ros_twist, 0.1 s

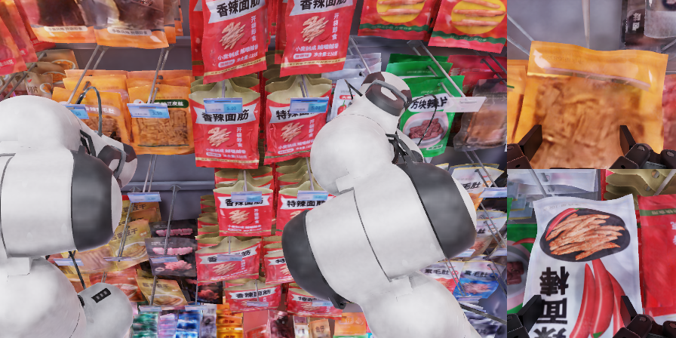R 601 -300 1363, 91 1 -41, 0 100 0, 88. L 582 387 1331, 93 1 -36, -1 100 0, 88. Camera -274 17 2076, 70 -3 -72, -3 -100 1

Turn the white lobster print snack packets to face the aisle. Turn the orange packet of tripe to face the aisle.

right_twist: {linear: {x: -0.032, y: -0.001, z: -0.011}, angular: {x: 0.00, y: 0.00, z: 0.00}}
right_gripper: {position: 0.088}
left_twist: {linear: {x: 0.000, y: 0.000, z: 0.000}, angular: {x: -0.03, y: 0.00, z: 0.01}}
left_gripper: {position: 0.088}
